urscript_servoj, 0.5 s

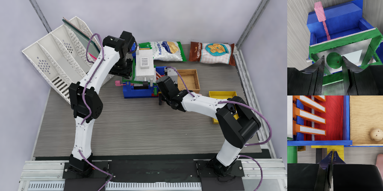R joints 40 100 58 -6 30 28, 368 -87 84, 76 0 -65, 0 -100 -1, 0. L joints -25 128 130 -84 -9 -104, 426 110 173, 19 8 -98, 97 -17 18, 30. Camera -140 21 964, 49 2 -87, -1 -100 -2
servoj([0.6970, 1.7418, 1.0171, -0.0971, 0.5169, 0.4936]) # right
rq_move(255) # right
servoj([-0.4318, 2.2274, 2.2764, -1.4724, -0.1631, -1.8136]) # left
rq_move(168) # left

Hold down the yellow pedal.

servoj([0.6904, 1.7504, 0.9965, -0.1024, 0.4858, 0.4888]) # right
servoj([-0.4252, 2.2039, 2.2950, -1.4838, -0.1748, -1.8317]) # left
rq_move(255) # left
